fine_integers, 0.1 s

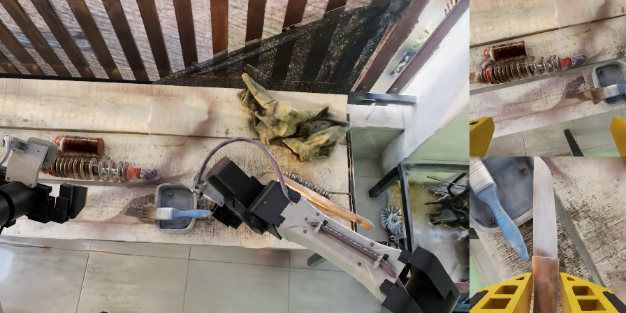R 288 61 109, 27 39 -88, 86 -50 4, 21. L 279 368 266, 54 -15 -83, -26 -97 0, 94. Camera 69 18 904, 38 2 -92, 0 -100 -2
28843,6145,10852,-24722,-14386,-6507,2086,27911,36777,26645,29065,-3780,8928,9400

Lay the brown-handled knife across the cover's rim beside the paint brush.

30047,11234,12531,-22073,-17241,-6361,0,27916,36782,26648,29062,-3803,8941,9400
